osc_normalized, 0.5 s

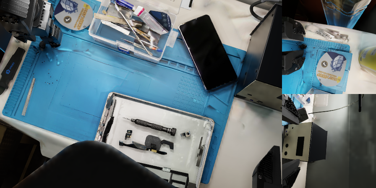R 268 -226 211, 95 14 -27, 15 -99 2, 82. L 345 312 31, -2 10 -99, 16 -98 -10, 23. Camera 154 16 838, 17 6 -98, 31 -95 0

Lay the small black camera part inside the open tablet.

[0.000, 0.000, 0.000, 0.000, 0.000, 0.000, -1.00, -0.001, -0.004, -0.058, 0.000, 0.000, 0.000, 0.45]
